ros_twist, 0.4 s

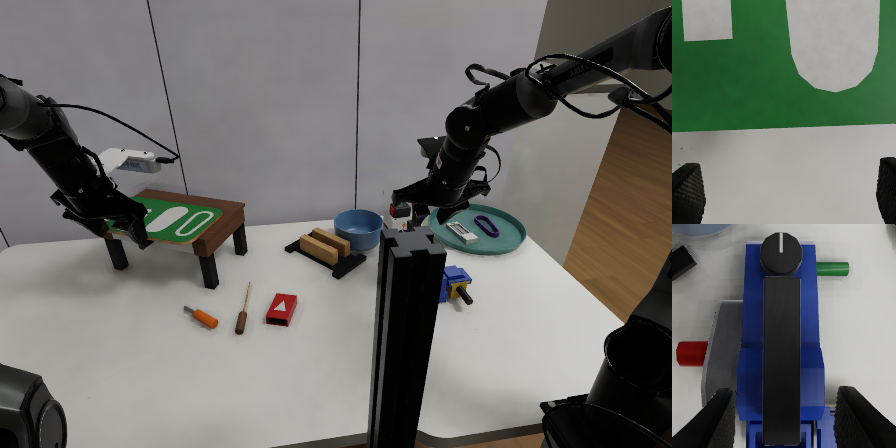R 354 -206 152, 43 1 -91, 4 -100 1, 41. L 416 326 145, 31 -14 -94, -46 -89 -2, 74. Camera -224 70 498, 85 -16 -50, -18 -98 0

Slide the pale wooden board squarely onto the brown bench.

right_twist: {linear: {x: 0.000, y: 0.000, z: 0.000}, angular: {x: 0.00, y: 0.00, z: 0.00}}
right_gripper: {position: 0.042}
left_twist: {linear: {x: -0.001, y: 0.000, z: 0.000}, angular: {x: 0.00, y: 0.00, z: 0.00}}
left_gripper: {position: 0.075}
